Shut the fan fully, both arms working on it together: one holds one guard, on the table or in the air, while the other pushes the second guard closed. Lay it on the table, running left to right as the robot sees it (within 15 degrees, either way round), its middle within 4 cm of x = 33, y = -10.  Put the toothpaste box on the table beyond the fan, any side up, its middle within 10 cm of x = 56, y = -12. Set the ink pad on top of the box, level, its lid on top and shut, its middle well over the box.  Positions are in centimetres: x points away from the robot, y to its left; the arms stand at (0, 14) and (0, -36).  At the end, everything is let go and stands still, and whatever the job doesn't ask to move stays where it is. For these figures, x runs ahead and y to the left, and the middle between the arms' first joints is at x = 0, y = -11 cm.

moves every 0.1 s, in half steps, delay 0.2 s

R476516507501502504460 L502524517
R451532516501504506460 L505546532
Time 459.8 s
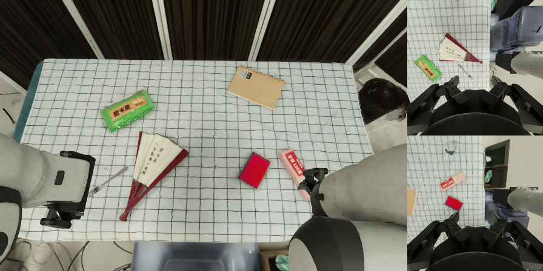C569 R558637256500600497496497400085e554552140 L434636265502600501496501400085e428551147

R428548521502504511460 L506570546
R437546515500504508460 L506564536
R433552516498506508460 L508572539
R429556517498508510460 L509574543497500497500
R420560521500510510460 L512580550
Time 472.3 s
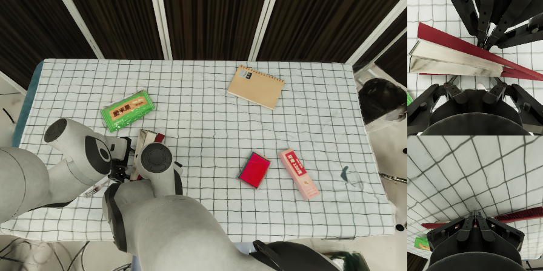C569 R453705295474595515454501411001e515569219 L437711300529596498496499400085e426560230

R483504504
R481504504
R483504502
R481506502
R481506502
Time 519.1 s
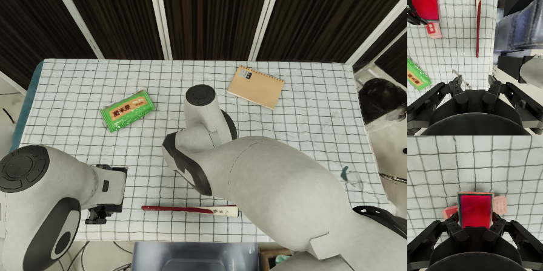C569 R501700316501600498600499493082e536567230 L440663265500600499498499400068e423547160

R495516515
R497514514
R497512512
R498506510
R498500508
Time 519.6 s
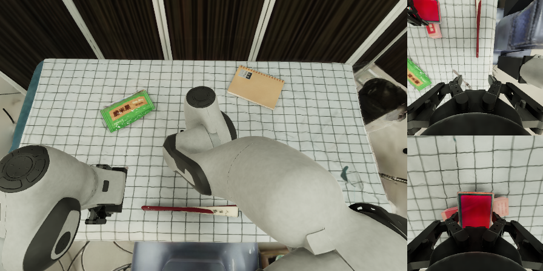C569 R501701317500600499600500493082e536568231 L440663265500600499498499400068e423547160

R498500508
R501500504
hold
hold
hold
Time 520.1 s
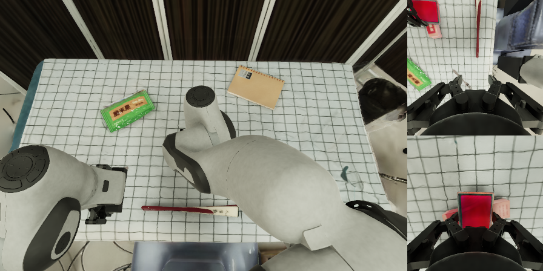C569 R500702318500600499600500493082e536569232 L440663265500600499498499400068e423547160

hold
R502500498500500498514
hold
hold
hold
hold
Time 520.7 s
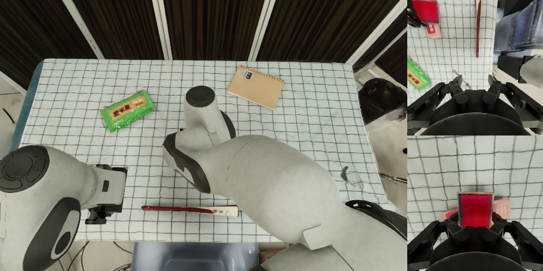C569 R500702318500600499600500493085e535569232 L440663265500600499498499400068e423547160

hold
hold
hold
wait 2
R501492496
R501486496
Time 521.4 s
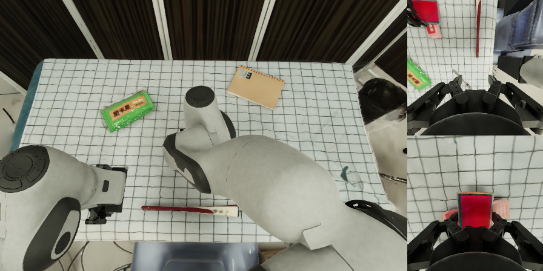C569 R500702318500600500600500493085e535569232 L440663265500600499498499400068e423547160

R501472494
R501460494
R503424486
R507392479
R513372460
R519362443
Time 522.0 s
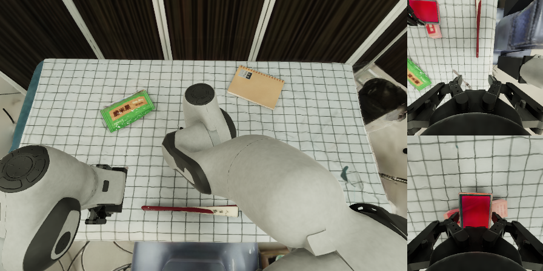C569 R500698319500600500600500493085e536567230 L440663265500600499498499400068e423547160

R525364426
R527370414
R521410425
R513446441
R506480456
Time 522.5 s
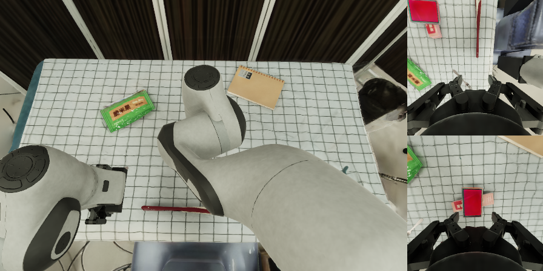C569 R503675314502600501600498493085e540557218 L440663265500600499498499400068e423547160

R503498468495502503500
R499502475495502503500
R498500479
R497496485
R498492489
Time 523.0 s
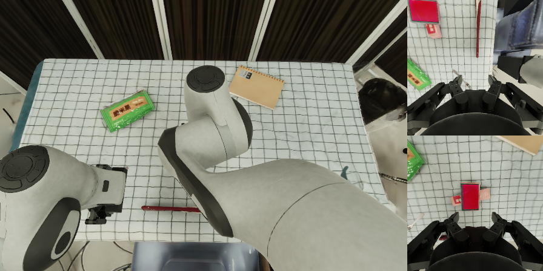C569 R505671309502600501600498493085e542553212 L440663265500600499498499400068e423547160

R499492494
R501494496
R500496498
hold
hold
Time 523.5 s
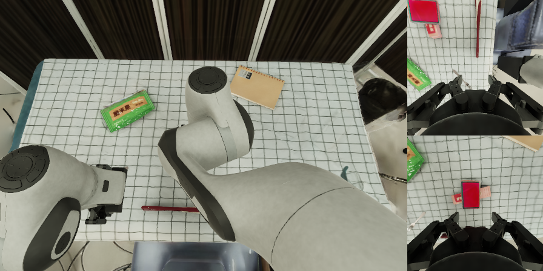C569 R504670308501600500600499492085e543552211 L440663265500600499498499400068e423547160

hold
hold
hold
hold
hold
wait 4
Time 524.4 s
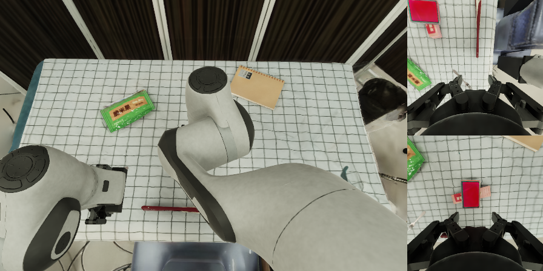C569 R504670308501600500600499492085e543552210 L440663265500600499498499400068e423547160

hold
hold
hold
hold
hold
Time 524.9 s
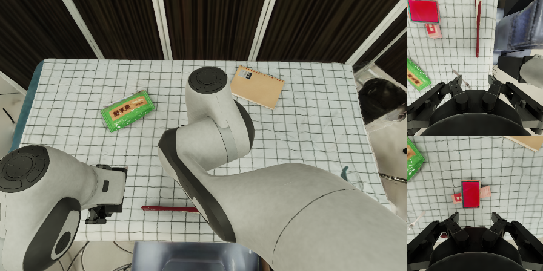C569 R504670308501600500600499492085e543552210 L440663265500600499498499400068e423547160

done
